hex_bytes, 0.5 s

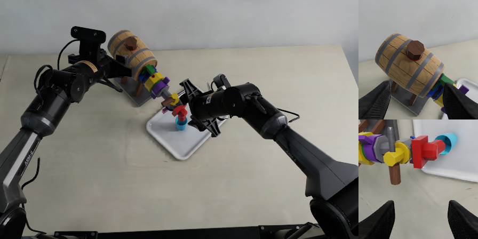R 20 642 338, -48 82 29, 52 54 -66, 59. L -175 546 451, 22 57 79, 97 -1 -26, 60. Camera 857, 0 90 44, 100 0 0

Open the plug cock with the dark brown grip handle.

done
